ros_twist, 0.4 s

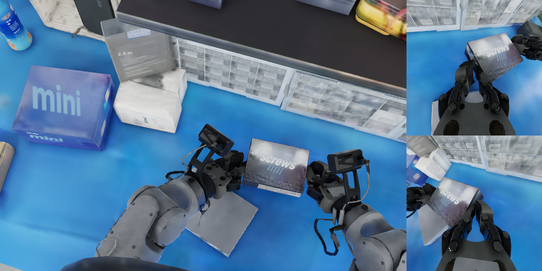R 494 -185 86, 67 59 -46, 50 -81 -32, 0. L 472 -40 85, 69 -56 -45, -46 -83 32, 0. Camera 183 -21 1004, 34 8 -94, 24 -97 0

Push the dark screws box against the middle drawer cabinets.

right_twist: {linear: {x: 0.086, y: -0.093, z: -0.008}, angular: {x: 0.00, y: 0.01, z: -0.11}}
right_gripper: {position: 0.000}
left_twist: {linear: {x: 0.098, y: -0.093, z: -0.006}, angular: {x: -0.01, y: 0.00, z: -0.11}}
left_gripper: {position: 0.000}
